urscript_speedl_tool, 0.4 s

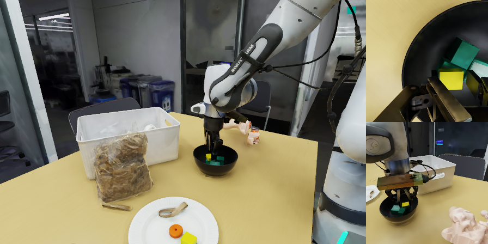R 114 398 703, 0 100 1, 22 1 -98, 43. Camera 451, 0 35 94, 100 0 0

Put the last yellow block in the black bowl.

speedl(in_tool([-0.039, 0.071, -0.135, -0.02, -0.01, 0.19]), a=5)
rq_move(129)
